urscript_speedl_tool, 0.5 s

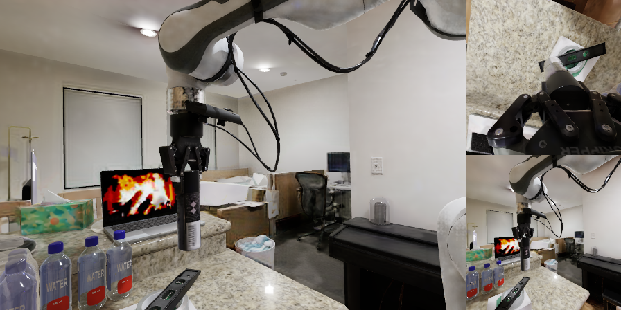R -103 65 514, 0 100 0, -53 0 -85, 51. Camera 377, 0 -2 100, 100 2 0

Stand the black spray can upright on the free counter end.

speedl(in_tool([-0.007, -0.112, 0.019, 0.00, 0.00, 0.00]), a=5)
rq_move(222)
